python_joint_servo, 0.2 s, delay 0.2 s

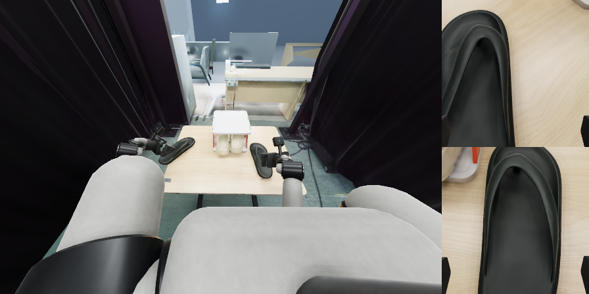R joints 31 -2 -3 -147 -35 65 -33, 487 -198 130, 76 7 -64, 9 -100 0, 88. L joints 4 35 22 -102 -2 28 -68, 562 361 137, 58 -51 -64, -66 -75 0, 87. Torso joints 538. Base. Camera 63 59 640, 70 1 -72, 1 -100 0
right.servo_j([0.546, -0.030, -0.058, -2.570, -0.610, 1.132, -0.572])
right.gripper.move(0.088)
left.servo_j([0.076, 0.606, 0.392, -1.784, -0.027, 0.485, -1.193])
left.gripper.move(0.087)
torso.move(0.538)
base.move(0.000, 0.000, 0.000)

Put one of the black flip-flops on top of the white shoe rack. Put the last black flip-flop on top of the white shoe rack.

right.gripper.move(0.090)
left.gripper.move(0.089)
base.move(0.019, 0.001, 0.000)
